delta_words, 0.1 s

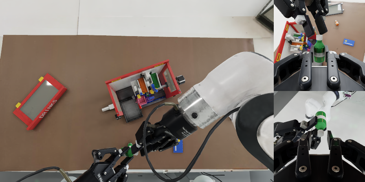R 16 431 -101, -69 44 -58, 70 62 -36, 35. L -20 456 -118, 61 68 41, 38 21 -90, 26. Camera 890, 2 99 14, 100 -2 0

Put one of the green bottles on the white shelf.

R left 6 down 4 near 5 tipaway 0 close 1 L tipaway 0 close 26
